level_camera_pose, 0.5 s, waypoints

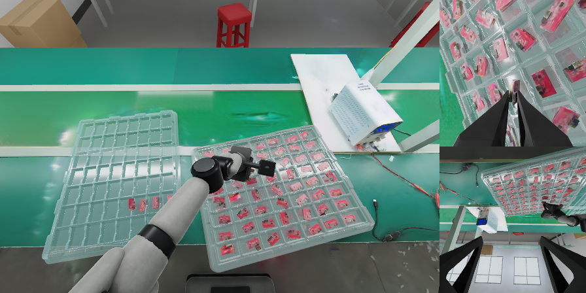R 312 261 -51, 2 81 58, -100 2 0, 89. L 99 573 239, 46 86 20, -22 33 -92, 12. Camera 615, 1 87 49, 100 -1 0
R578565237502581558400502500089 L525643310546586520478533408012

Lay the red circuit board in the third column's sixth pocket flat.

L526642309539591517505516401008
